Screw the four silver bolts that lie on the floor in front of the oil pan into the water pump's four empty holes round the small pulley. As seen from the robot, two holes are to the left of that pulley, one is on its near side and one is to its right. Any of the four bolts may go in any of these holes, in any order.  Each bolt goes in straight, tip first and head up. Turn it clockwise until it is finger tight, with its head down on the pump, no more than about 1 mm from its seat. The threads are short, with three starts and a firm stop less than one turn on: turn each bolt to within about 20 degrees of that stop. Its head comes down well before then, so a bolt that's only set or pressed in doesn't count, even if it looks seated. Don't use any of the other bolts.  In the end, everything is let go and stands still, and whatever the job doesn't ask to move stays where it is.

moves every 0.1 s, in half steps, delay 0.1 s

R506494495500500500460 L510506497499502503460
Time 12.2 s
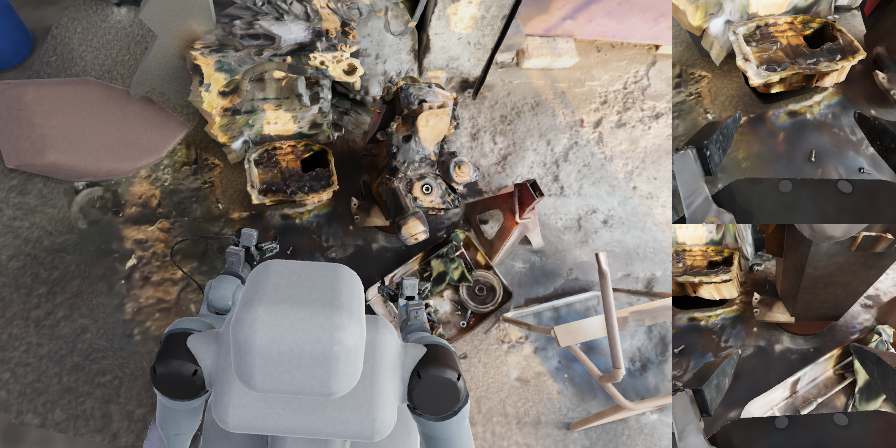C570 R550830335495556583600498508101e567756187 L449832368519557580598497479102e415779220

R511488490500500500460 L520510494499504507460
R526472480500500500460 L531518491499514521460e453496522
R537458472500500500460 L537522488497524533460e431496540
R554438461502492486460e546416467 L538522487495538547460
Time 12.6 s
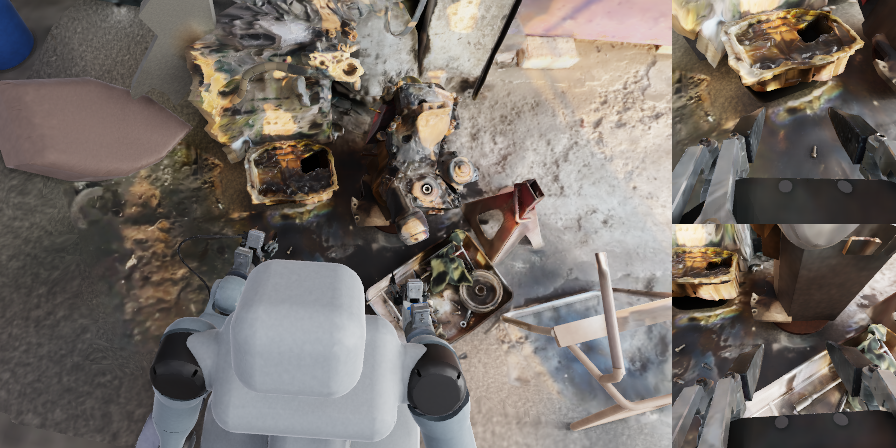C570 R554827332495556583600498508055e569751185 L452834367518560578596507473055e411779223

R563426452502482474472e559390465 L542516490494546555470
R564422458503470458487 L537510492496552558485
R560426467503462445500 L536508495498554557500
R553424484498458440500 L530510493497556555500
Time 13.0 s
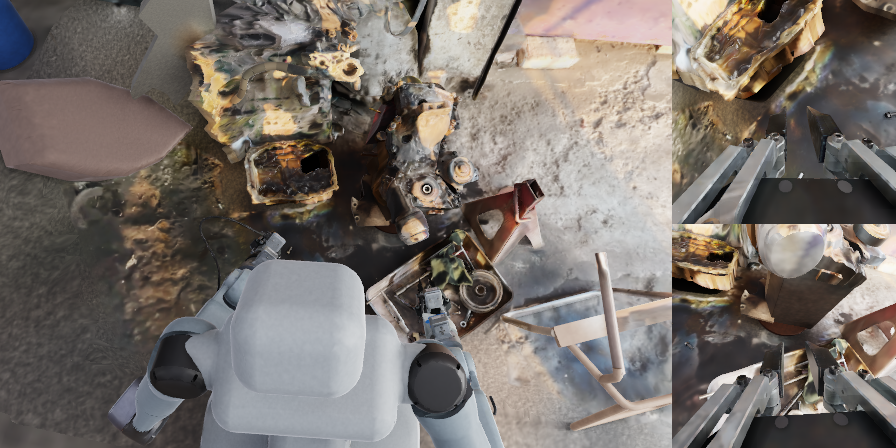C570 R567813324495556583594475523022e580732180 L459838365517569571572540444019e397779236

R547422496493458443500 L529520487493558560500e541530526
R541420519486454446500 L522518491493564564500e478510574
R534424532480452447500 L530514493493566557500
R526424552481448449500 L528510497494564550500
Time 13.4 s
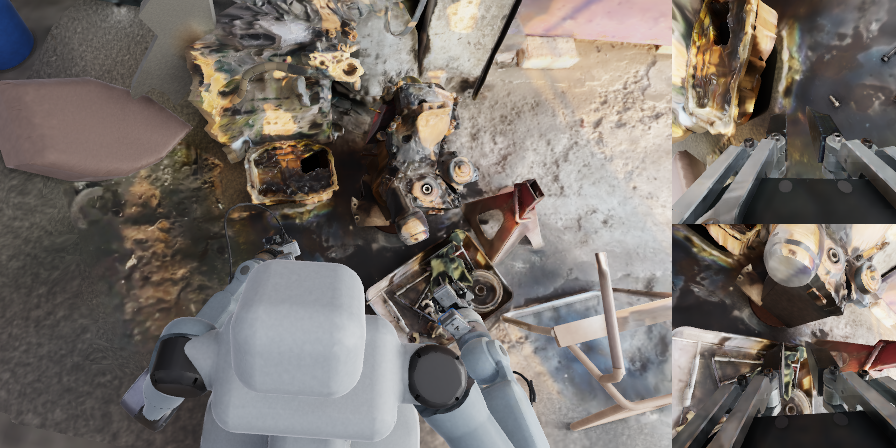C570 R576799324493565576565446553022e595714185 L465841363514578561523557421019e399782244

R519430560478448453500 L527512495493564548500e470492594
R516436570477446456500 L529512496495566547500e493498578
R513440579479444459500 L529514492493566544500
R516436597473456473500 L524514494494566541500
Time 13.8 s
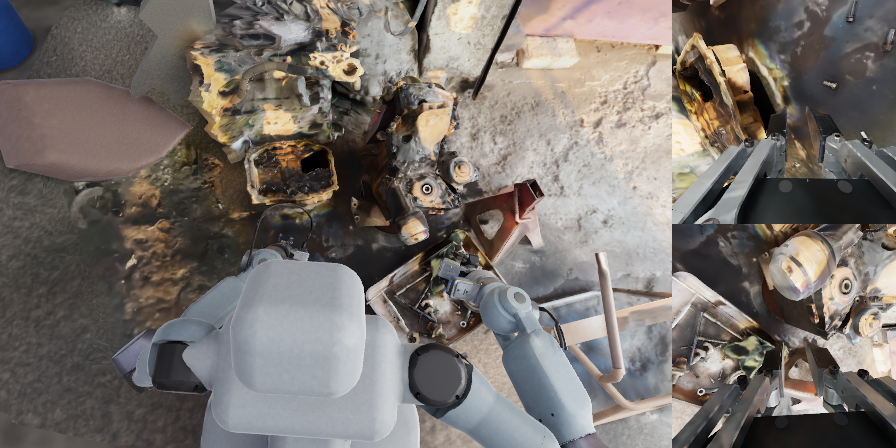C570 R578787334489580559520444580022e615708208 L470844361512586550464551422019e392780264

R515430612465470484500 L521514498493568539500
R517426621465484493500 L522516495491570539500
R516432615466494499500 L520514499492570538500
R518444596478500500500 L521516498492570533500
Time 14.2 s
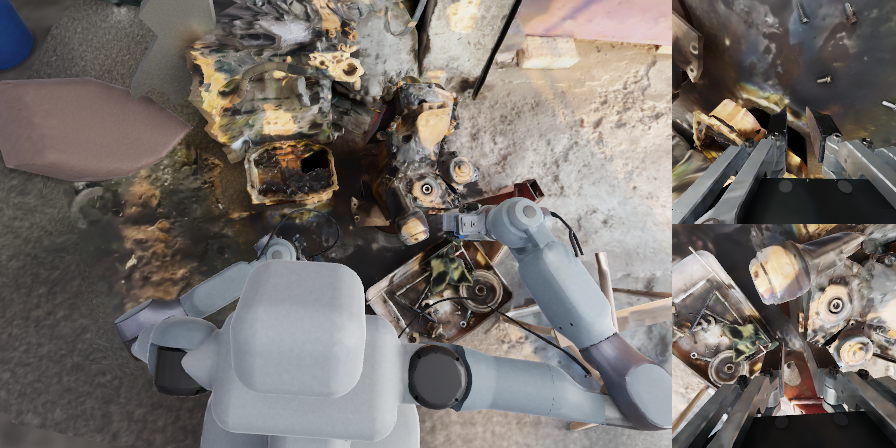C570 R579775354487594532496467594022e630706247 L475847359510591539419530450019e391777282

R514452580488502499500 L522518495491572531500
R509472549494502501500 L521518496490572530500
R504480534 L521518496490572528500e516468584
R505492513 L520520499488574524500e514456589
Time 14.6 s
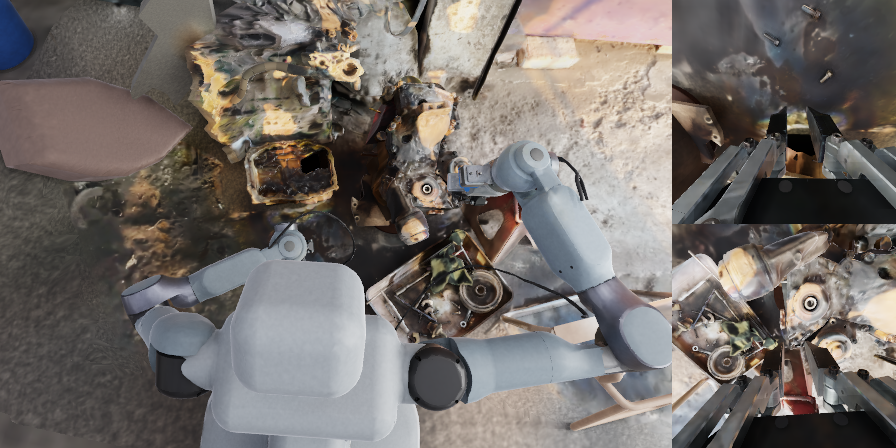C570 R581767368487596524497475597022e629701268 L481851356507596527400505505019e394772298

R500496504 L518520500488576524500
L513520500489574522500
Re499486498 L518522495487574518500e526384637
Re499484498 L510524502488576515500e549316679
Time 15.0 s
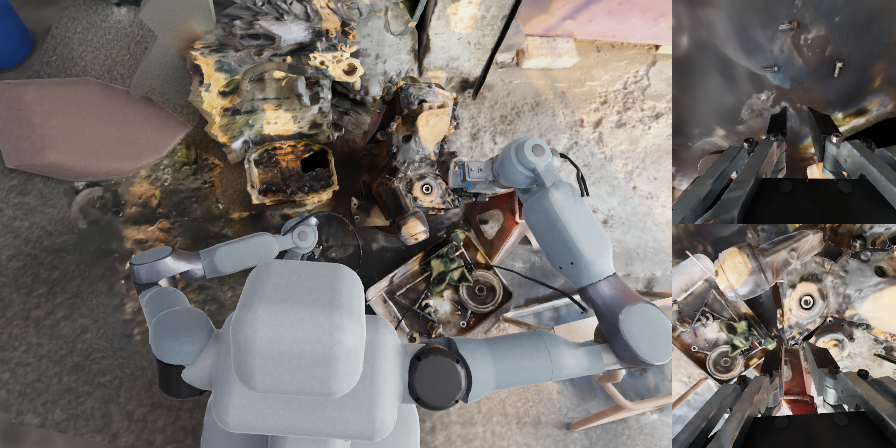C570 R581767368486596524497475597022e629701269 L486855354505599515414497551019e399762314

L497522513491582518500e589292674
L484526517494584519500e612322627
L485524519495582516500
L490528512495578512500
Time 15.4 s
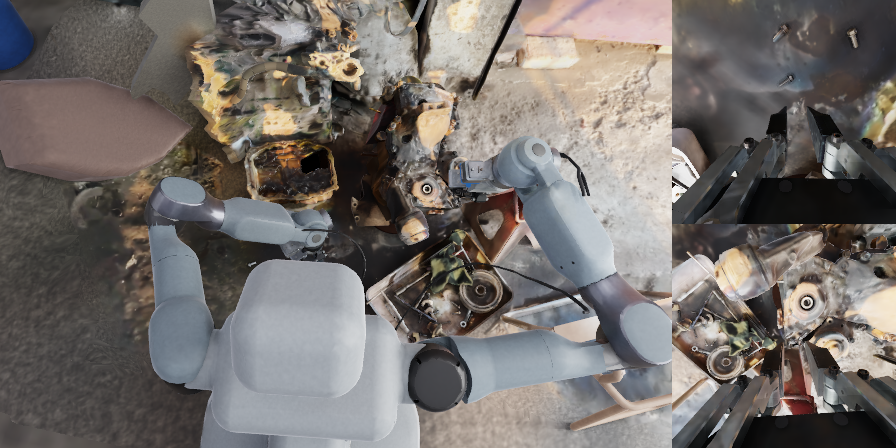C570 R581766368486596524497475597022e629699268 L490860353504600504457498590019e415730342

L497530504495576507500
L503540501497576504500e603456521
L505548502500574504500e603474512
L502562504501550506500
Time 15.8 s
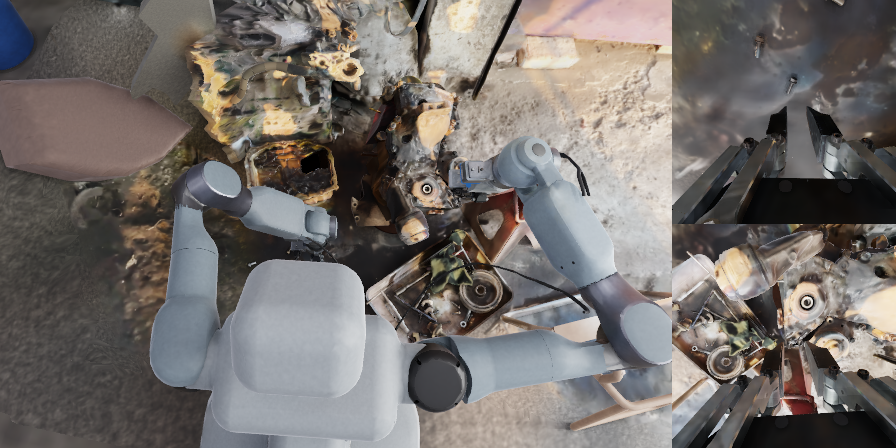C570 R581766368486596524497475597022e629699268 L492867353502600500513500599019e433721348

L502576504501524502500
Re499486498 L500562500500510500500e507560487
Re499484498 L497542499e490550489
L501518502
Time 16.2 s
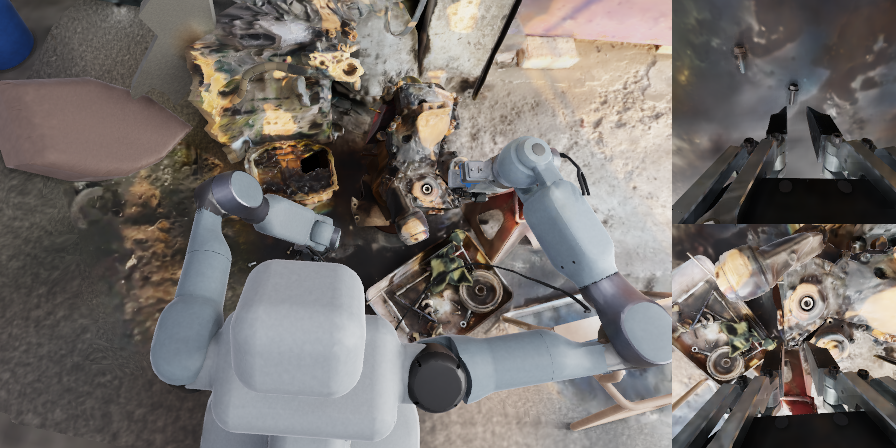C570 R581766368486596524497475597022e629698268 L492879353501600500531500595019e442727347

L501506502
hold
hold
hold
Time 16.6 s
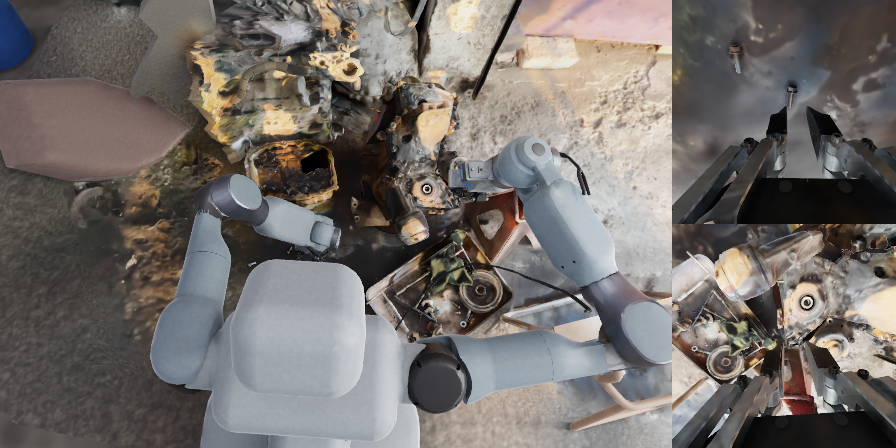C570 R581766368486596524497475597022e629697268 L492880353501600500531500595019e441730346

hold
hold
hold
Re496470497
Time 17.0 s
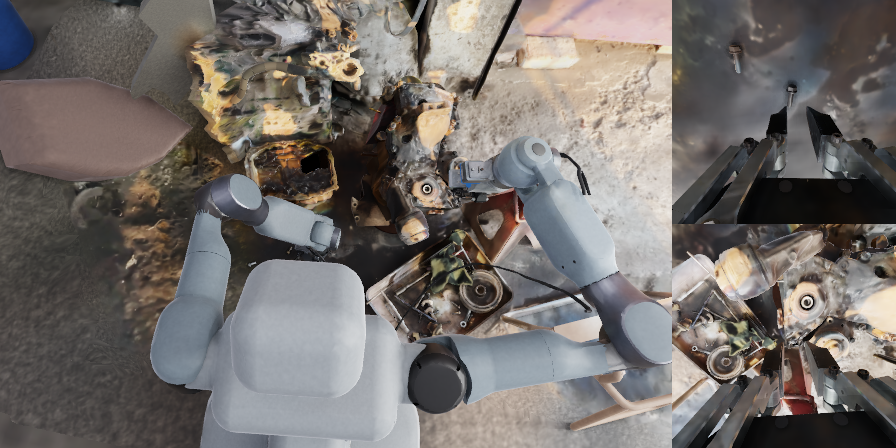C570 R581766368486596524497475597022e629696268 L492880353501600500531500595019e441730346

Re492440497
R506498499e487428496
R506496499e483424497
R500492504e479420498
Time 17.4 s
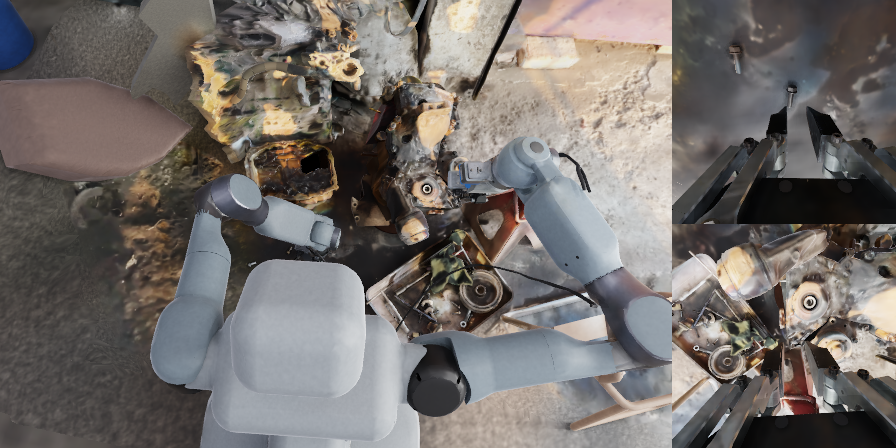C570 R581768368487596523496477597022e627687268 L492880353501600500531500595019e441730346

R500486509e473414500
R503482510e468408499
R507486505e462404500
R510490502e455398500
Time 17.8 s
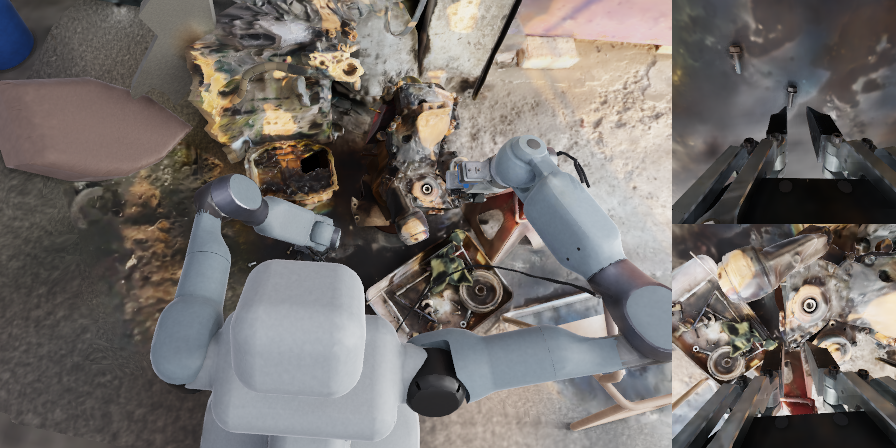C570 R579767368486596523495476597022e624676269 L492880353501600500531500595019e441730346

R514492502e450400503
R516494501e449408506
R512496501e444412509
R512494501e438414511
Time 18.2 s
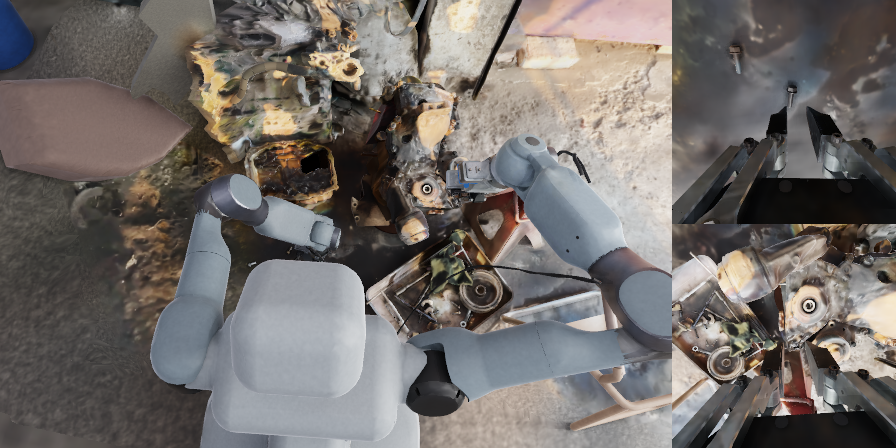C570 R580767368486596523495476597022e616661271 L492880353501600500531500595019e441730346

R512494501e436418515
R510494502e433422519
R508496503e428426521
R506496504e425430525
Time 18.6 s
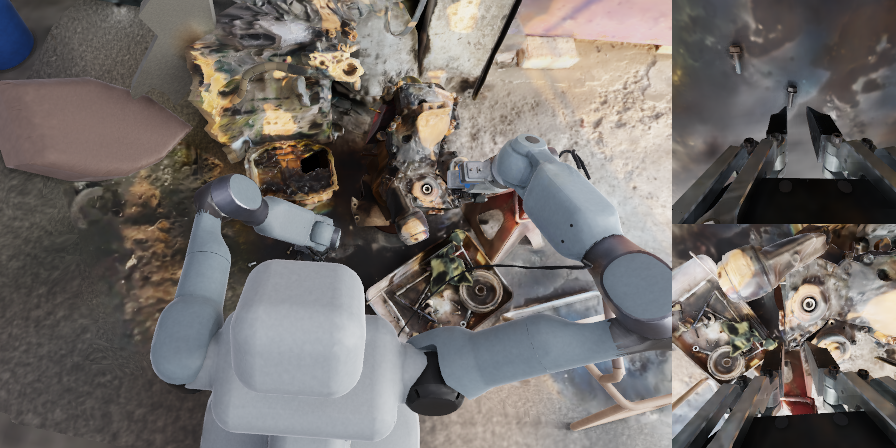C570 R580767368486596523496476597022e608651273 L492880353501600500531500595019e441730346

R505496502e422434527
R505494502e421438529
R505496502e417444531
R504496503
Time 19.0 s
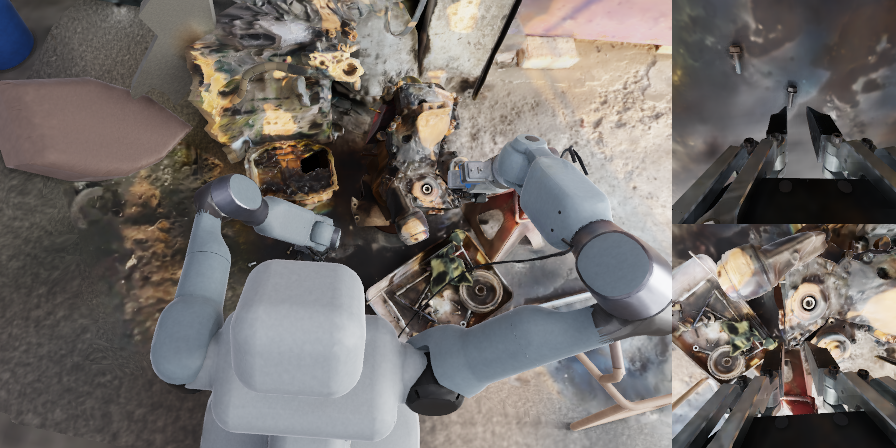C570 R581767368486596524496476597022e598642277 L492880353501600500531500595019e441730346

R502498504
R497498504
hold
hold
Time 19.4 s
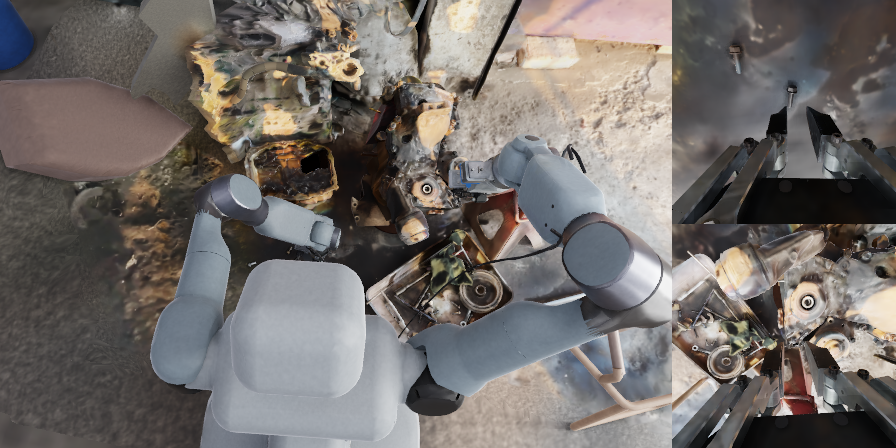C570 R581766368486596524497475597022e593638279 L492880353501600500531500595019e441730346

hold
hold
hold
hold
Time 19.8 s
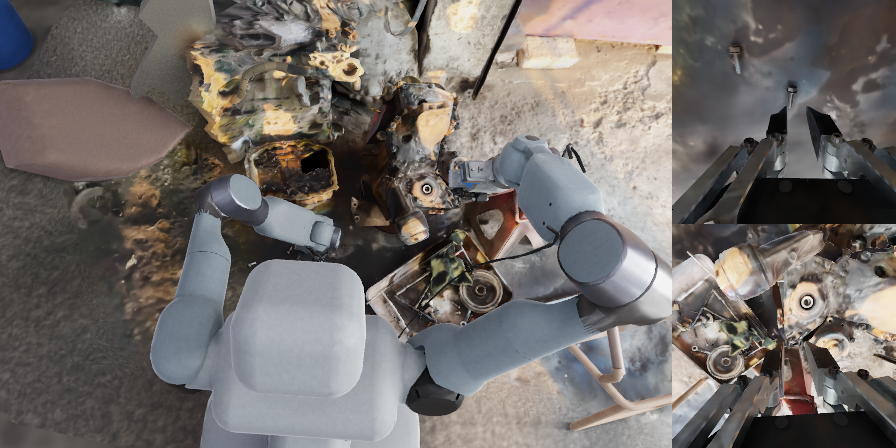C570 R581766368486596524497475597022e591637280 L492880353501600500531500595019e441730346

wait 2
R496498506501492497500 L499506498
R493496513501486497500 L500512496500502500500
R492494520505470493500 L501526493500512500500
R492494520507454487500 L503536492500520500500e505536488
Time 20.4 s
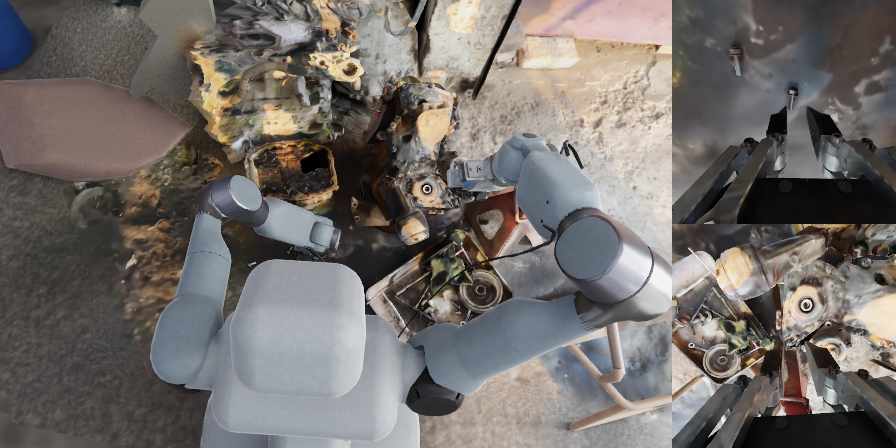C570 R580766370486596524488475596022e590637281 L492882353500600500532500595019e441732345

R489494522510436484500 L501538493500516500500e497544486
R490492523512424480500 L502536495500506500500
R488492524512420480500 L503522501
R485492523512418480500 L504512500
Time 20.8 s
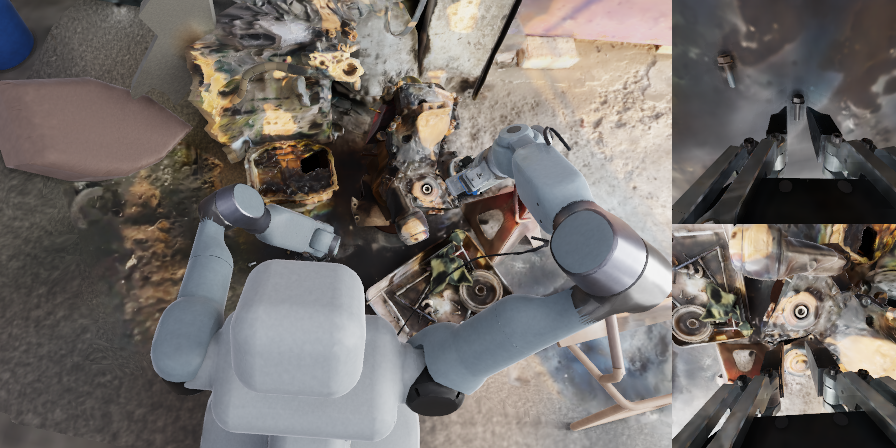C570 R579765373487596524441473576022e591638283 L492889352500600500541500591019e441738343

R485494523513418482500 L504508500e482524491
R485494523513416482500e548538498 L504508498e477526490
R485492523513416482500e549542499 L503508496
R481490525513418482500 L504506498
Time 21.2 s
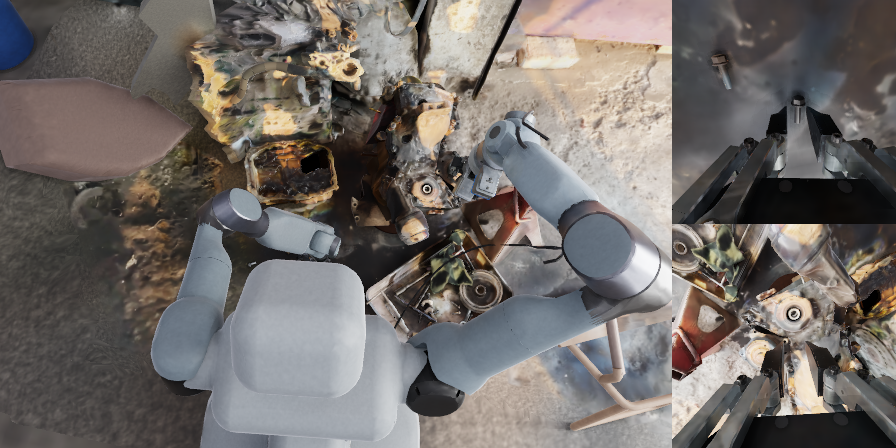C570 R577765377487596524405482523022e596643284 L492891352500600501541500591019e440742342

R481492525512418480500 L502502499500500500482
R481494525511418483500e492502520 L502500499499502498482e486512494
R484498522511418481500e482496523 L503500501499502498490e483516493
R489502522512420480500
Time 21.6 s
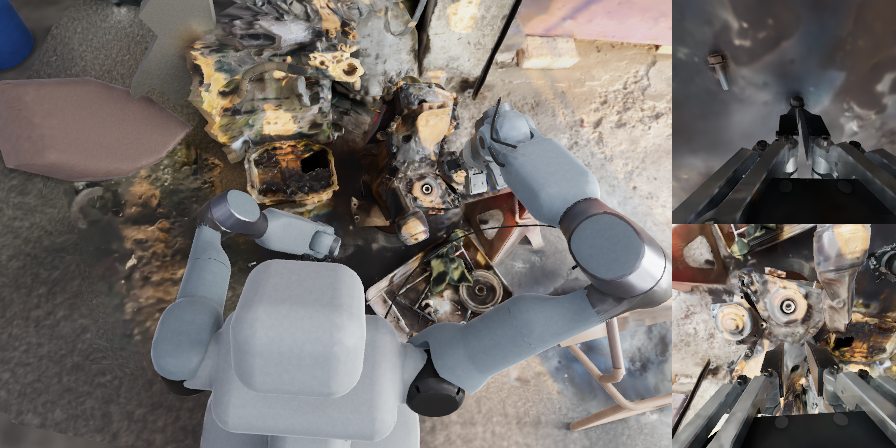C570 R574764381487596524408497462022e599647286 L492891352500600500542500591006e439743341

R485512523511436486500 L505500497
R484522526506454490500e456484541
R489526519504476494500e453482540
R501526511500494496500 Le485516492
